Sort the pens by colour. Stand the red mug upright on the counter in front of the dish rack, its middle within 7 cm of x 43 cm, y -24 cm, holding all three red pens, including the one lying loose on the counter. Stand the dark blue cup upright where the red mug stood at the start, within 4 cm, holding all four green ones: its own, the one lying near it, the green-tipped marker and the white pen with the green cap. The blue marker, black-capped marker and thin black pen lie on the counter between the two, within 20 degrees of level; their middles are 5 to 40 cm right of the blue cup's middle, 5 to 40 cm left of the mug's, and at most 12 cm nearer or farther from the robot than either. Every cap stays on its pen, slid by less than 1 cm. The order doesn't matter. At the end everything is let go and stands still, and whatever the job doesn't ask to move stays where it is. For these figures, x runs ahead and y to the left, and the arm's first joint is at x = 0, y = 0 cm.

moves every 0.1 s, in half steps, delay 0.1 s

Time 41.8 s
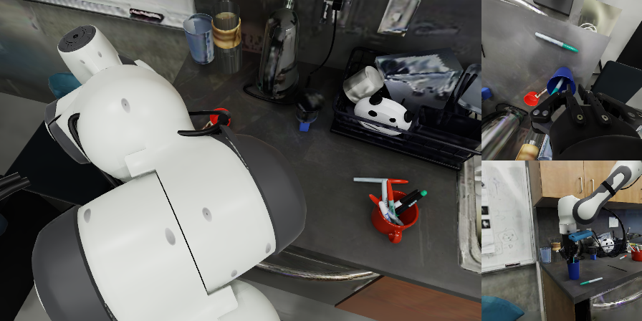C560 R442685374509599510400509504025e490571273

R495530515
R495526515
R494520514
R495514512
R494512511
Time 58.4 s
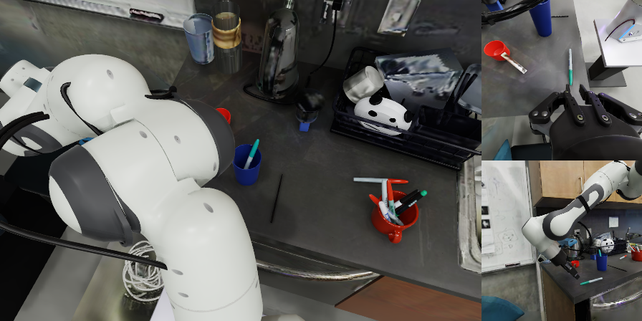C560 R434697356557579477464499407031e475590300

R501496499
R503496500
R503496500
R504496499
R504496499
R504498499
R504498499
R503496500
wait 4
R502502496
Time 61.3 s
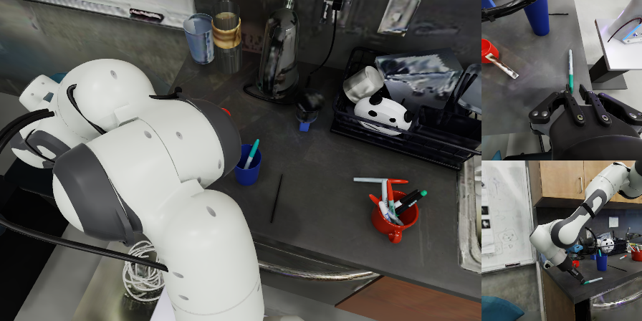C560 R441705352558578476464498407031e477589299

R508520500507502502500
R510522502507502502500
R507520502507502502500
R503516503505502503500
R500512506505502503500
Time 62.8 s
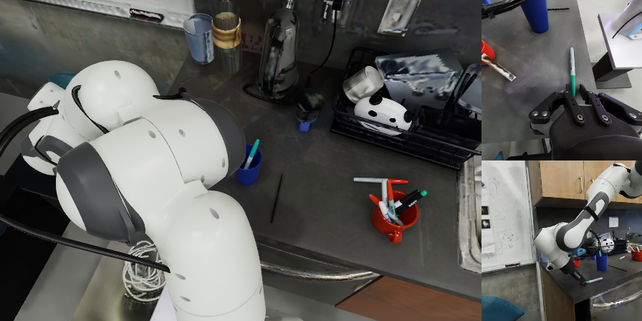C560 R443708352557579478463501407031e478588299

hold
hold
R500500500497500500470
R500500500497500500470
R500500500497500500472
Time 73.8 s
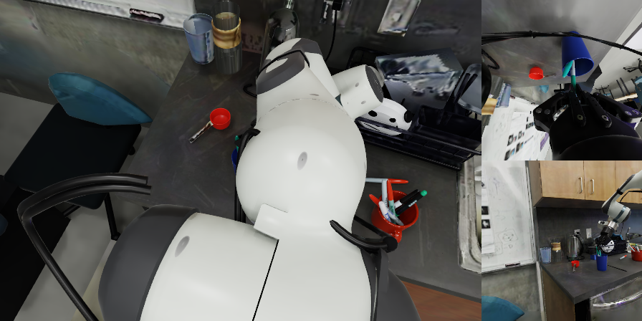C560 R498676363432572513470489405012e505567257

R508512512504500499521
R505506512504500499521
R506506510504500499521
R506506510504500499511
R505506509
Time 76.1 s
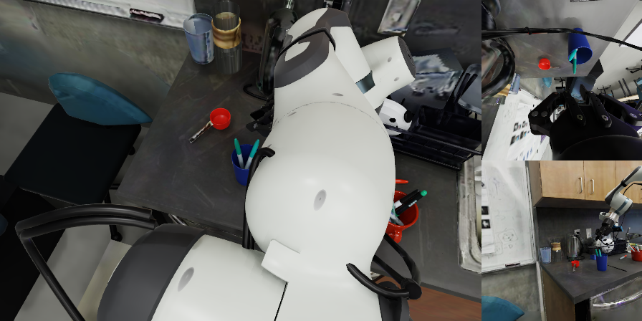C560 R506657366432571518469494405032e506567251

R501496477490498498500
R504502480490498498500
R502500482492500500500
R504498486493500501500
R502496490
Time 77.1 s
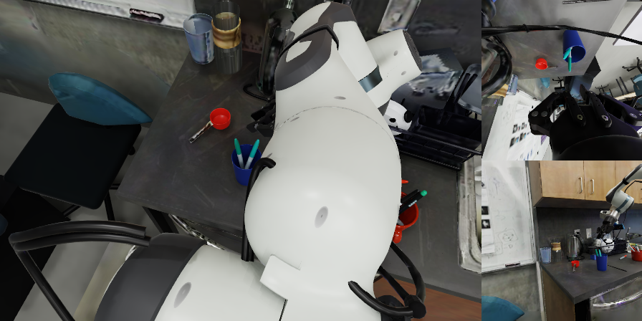C560 R506656363432572514470490405032e506567250

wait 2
R529506490499514493500
R555512480496530487500
R552512480498528486500
R560514471499534484500
R564516467498540483500
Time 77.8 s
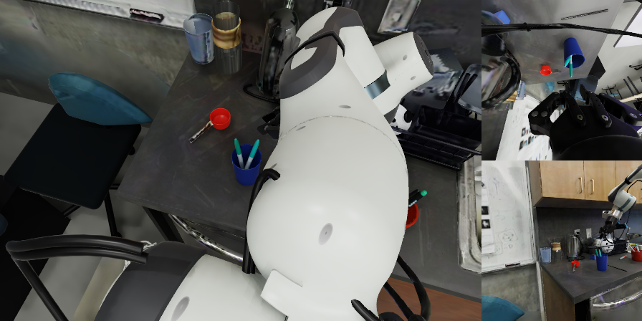C560 R514657361438576519459489410032e505567246

R550516472501534486500
R556518469499536484500
R563520468500540482500
R550520475499534484500
R556520469499536484500
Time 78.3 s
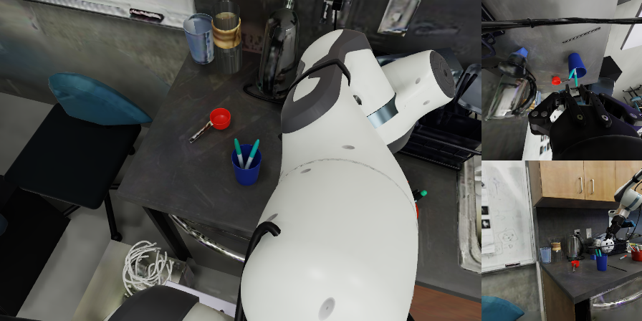C560 R526659357450582529440491420032e503567239

R564520467498540483500
R553518472499534484500
R558518469498536483500
R566520468498540480500
R551518473499532484500
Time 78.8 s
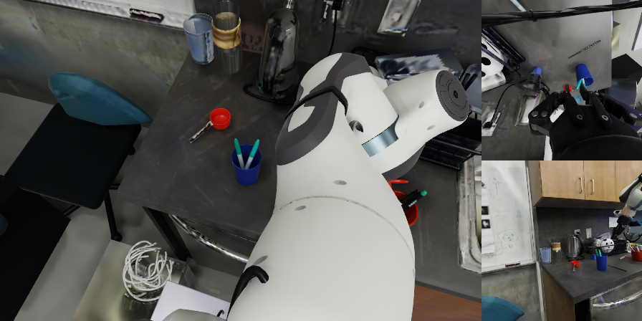C560 R539662352467587536422496437032e499568233

R557520471499536484500
R566520468500540482500
R554518473499532484500
R558520469498536483500
R566520468498540480500
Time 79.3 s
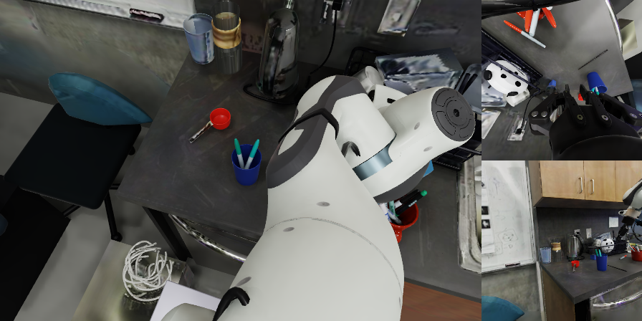C560 R551664348483590539411502455032e495568231

R552518475499532484500
R557518471498534483500
R566520468498538480500
R554516473499532484500
R554518473499532484494
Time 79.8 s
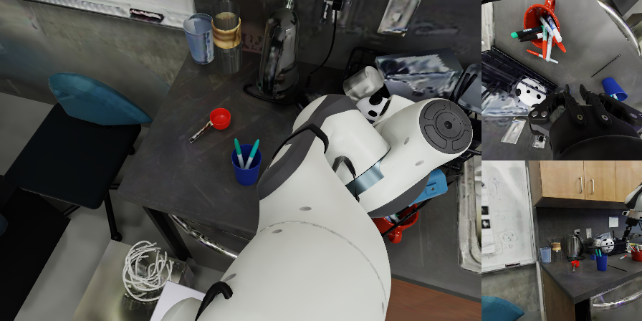C560 R563667343501592538403511476032e492568232

R554516473499532484494
R555518475498532483500
R538516482499522487500
R533516486499518490500
R532516490500516492500
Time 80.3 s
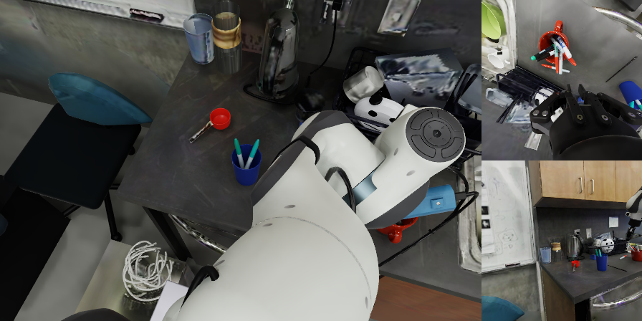C560 R572668339514593535402517492026e489568234

R532516490499516490500
R527516492500514492500
R523516493500514492500
R522516494500512492500
R522514494500510492500
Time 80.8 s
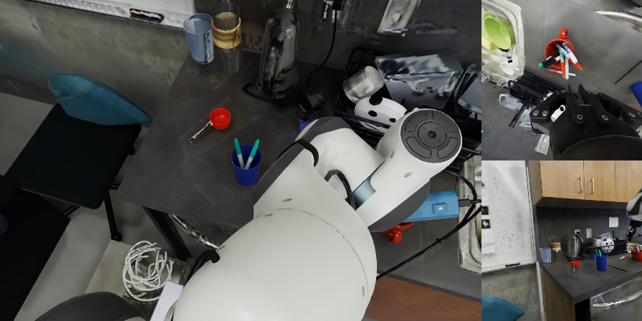C560 R577669337520592533402521500026e488568236

R522514494500510494500
R517514495500508494500
R511512498502506496500
R507510502
R503508503
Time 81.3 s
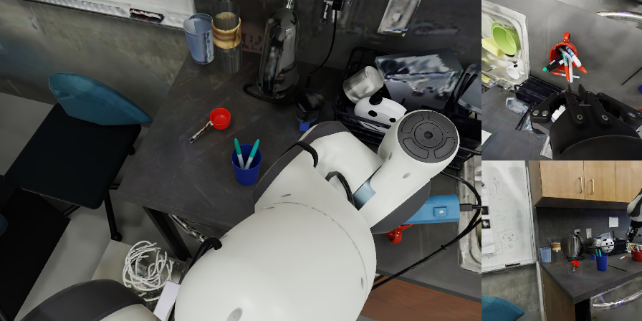C560 R579670336523592531403523505026e488568238

R503508503
R503508503
R501508501
R500508500
hold
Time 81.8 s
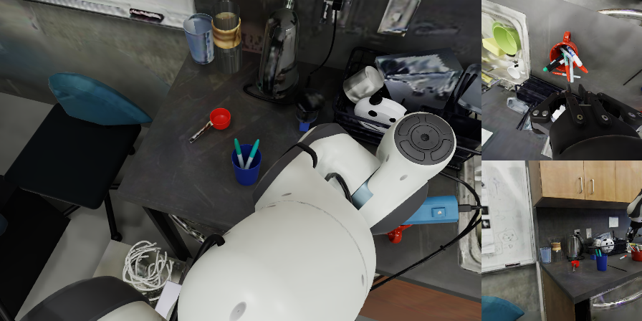C560 R580670336524592532403524506026e489568238

hold
hold
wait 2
R517500495504508510500
R535502491510518520500
R550504484514526531500
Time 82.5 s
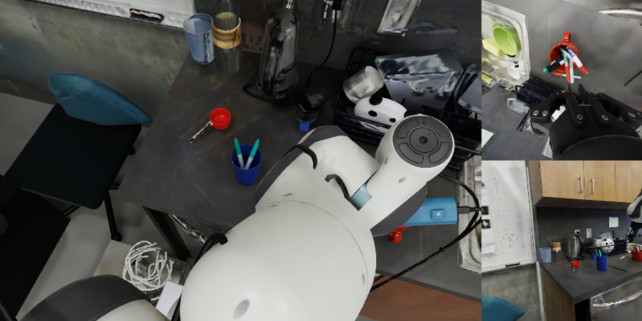C560 R581671335524592532403522510026e490567239

R560506486516528536500
R560506492516526539500
R560506498517524541500
R559506501517524541500
R559504501517524541500
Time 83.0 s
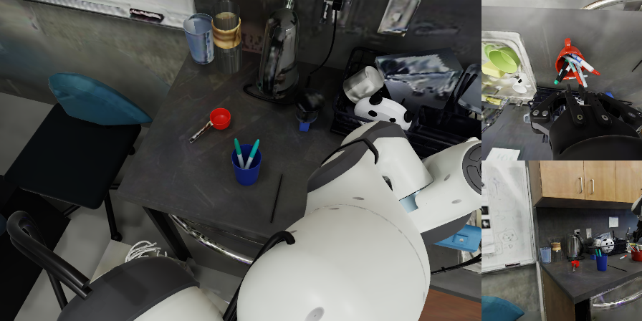C560 R591672330514592537405502530026e497567241

R559504503519524539500
R559504503519524539500
R549516516515516532500
R537524523513510523500
R522522528509504516500
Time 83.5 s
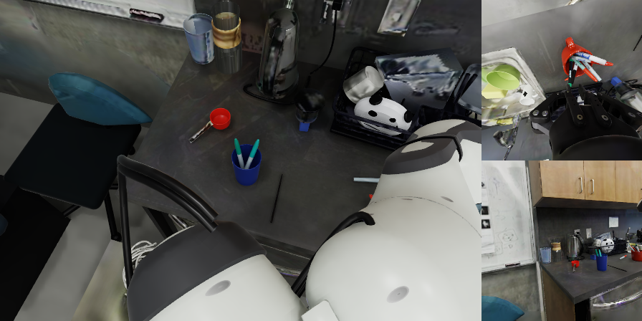C560 R601674327503589545414479547026e505567246

R511522533506498510500
R504518531507496507500
R503514530507494505500
R503512527505494503500
R503510524505494503500
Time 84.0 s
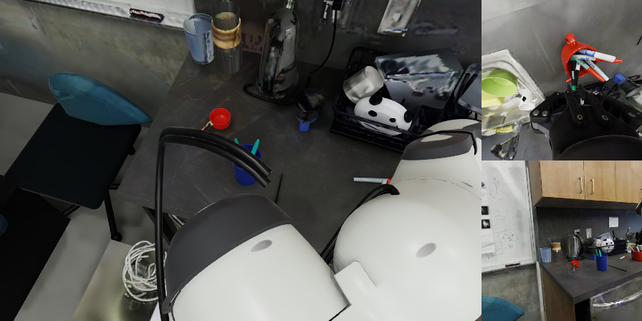C560 R603680330499589546417474549026e511567252

R506510524506494500500
R506510524506496500500
R506508522506496500500
R509502519504496499500
R509498516504496499500
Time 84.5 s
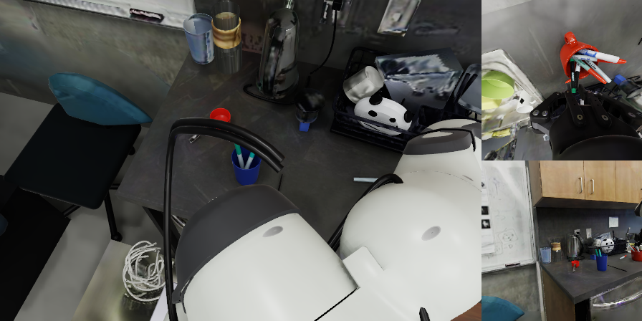C560 R602683332498589546417473548026e512568254

R509494516504496499500
R508494515504496499500
R506494516506496500500
R505496512506496500500
R504498507
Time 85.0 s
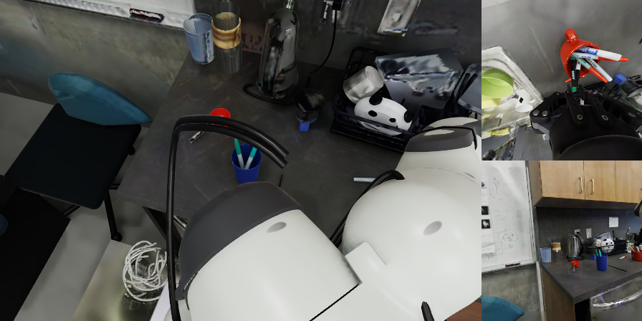C560 R603682333498588547416473547026e513568255

hold
hold
R496498501
R494498500
R494498500
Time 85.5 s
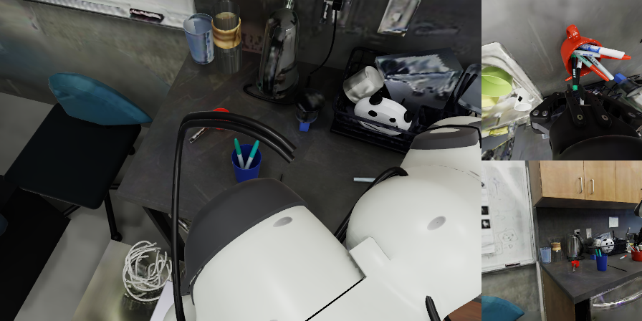C560 R604682334497588548416472546026e514568255

R496498498
hold
hold
hold
R499498499500500500474
R499498499500500500474
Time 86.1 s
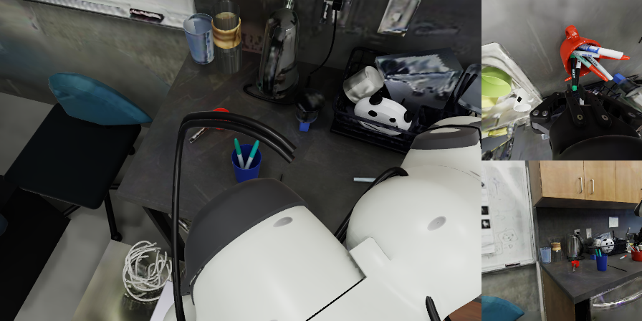C560 R604682334497588548416472546025e514568255

R499498499500500500477
R499498499500500500486
R499498499500500500489
R499498499500500500489
R499498499500500500489
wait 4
R503486500
R507470502
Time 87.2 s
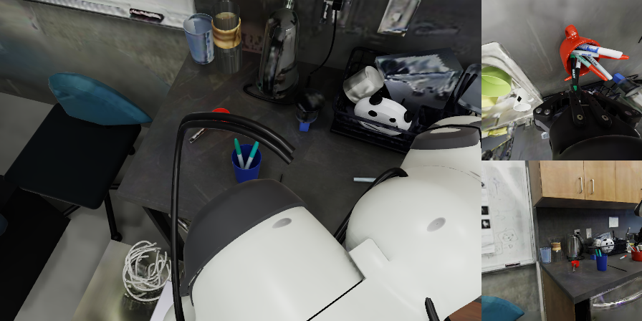C560 R603682334497587548416472546012e513568255

R517448507
R524432508
R528424510
R528422510
R525414507
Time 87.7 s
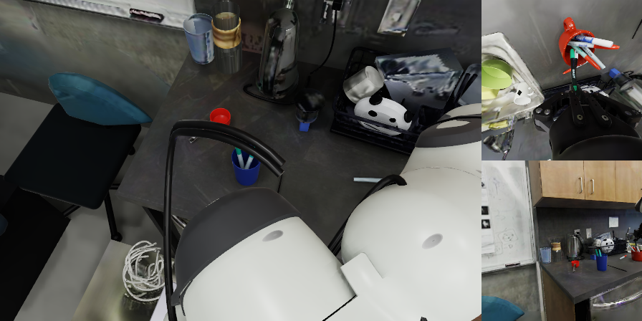C560 R607670336497587549415472544012e512568252

R522406507
R515430505
R510460502
R506488500
R504504499494504500490
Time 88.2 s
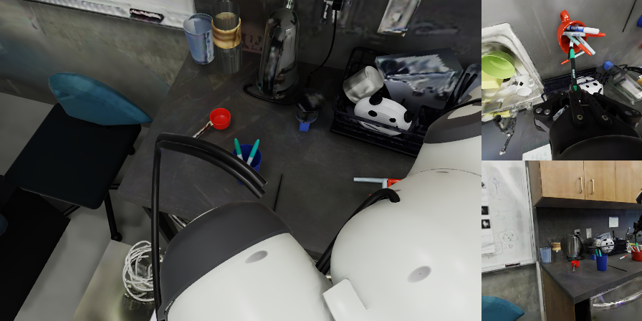C560 R609657337497587550415471544012e510567250

R506508500494504500490
R506508500494504500490
R504506502
R505506503
R504504504
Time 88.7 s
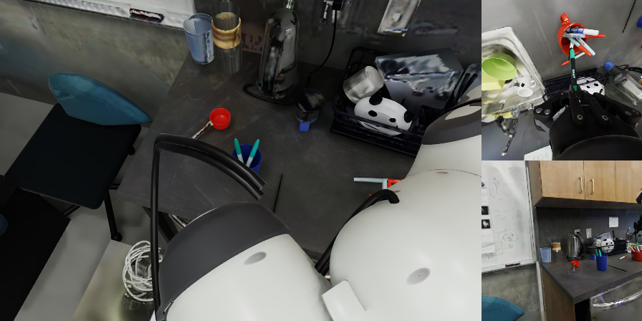C560 R609658336497588548416472546012e509567250

R505504506
R507502505
R508502503
R507500502
R506500500
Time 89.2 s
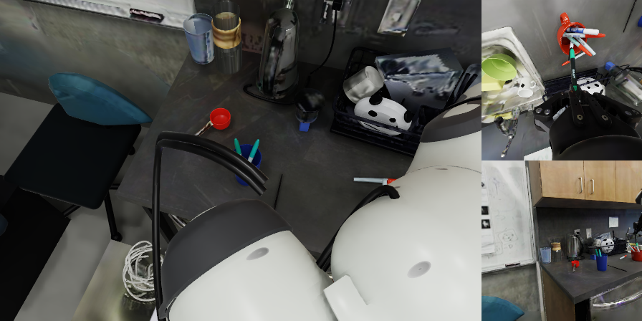C560 R609658337497588548416472546012e510567250

hold
hold
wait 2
R466468507500506497490
R433438515500514494490
R401412521500520492490
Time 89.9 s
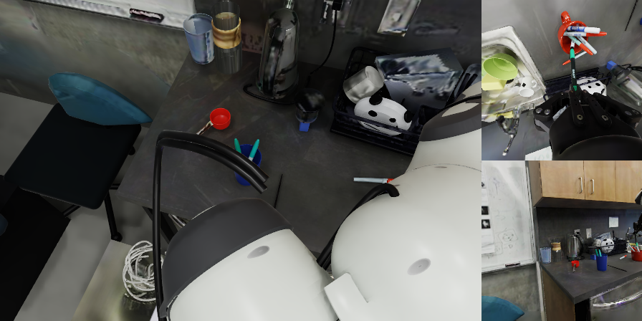C560 R609656338500588547417474549012e507567248

R376396517503524489490
R363402509503526489490
R361416501503526489490
R370444495502524490490
R381468493502522490490
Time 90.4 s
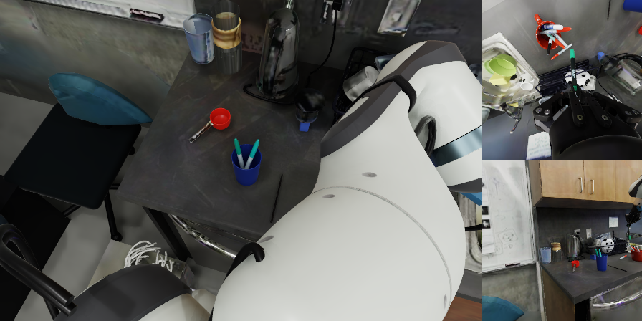C560 R590639345511588546422479559012e493567238

R393484494500520492490
R423498488500516494490
R426502489499516493490
R424506493500516492490
R412506498500518492490
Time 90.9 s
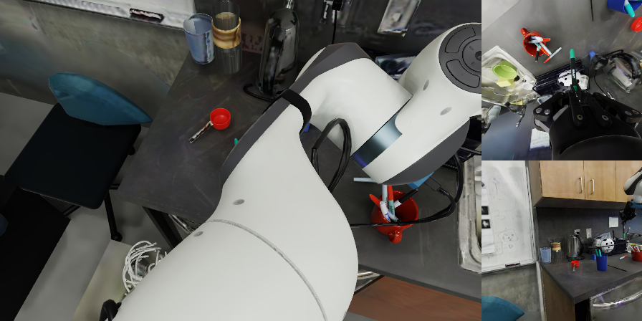C560 R571634348521587544429482568012e479571230

R430506493500512494490
R428504492500514494490
R428502492500516492490
R417502497500518492490
R434504492500514492490
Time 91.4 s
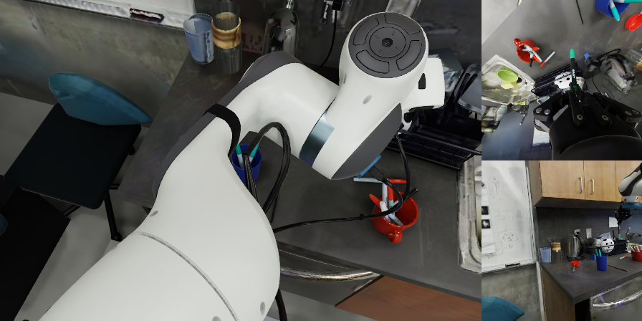C560 R556634352527586542434485574012e471574227

R433506490500514492490
R433510490499516493490
R422512494499518493490
R440510489498514494490
R438516488498516494490
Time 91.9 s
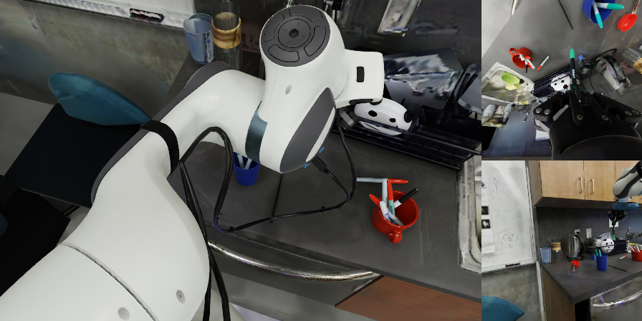C560 R542635356534585541439487578012e463578225

R437522486498518494490
R438524488498518494490
R433530490496518493490
R436532488496518493490
R441532488496518493490
